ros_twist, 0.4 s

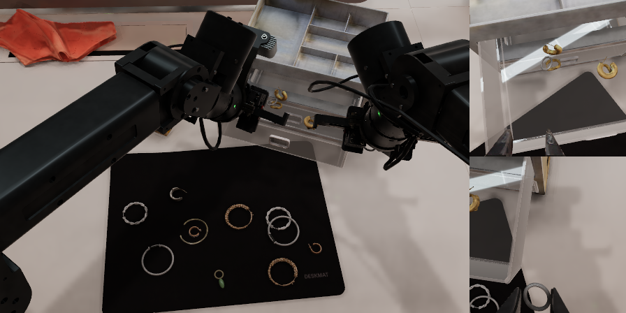R 397 -210 162, 41 -8 -91, -21 -98 -1, 18. L 469 -29 167, 57 -30 -76, -47 -88 -1, 24. Camera 0 -13 713, 56 -1 -83, -2 -100 -1

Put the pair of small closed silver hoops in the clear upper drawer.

right_twist: {linear: {x: 0.117, y: 0.077, z: -0.016}, angular: {x: 0.00, y: -0.01, z: -0.02}}
right_gripper: {position: 0.013}
left_twist: {linear: {x: -0.093, y: 0.100, z: -0.025}, angular: {x: 0.10, y: 0.15, z: -0.42}}
left_gripper: {position: 0.024}
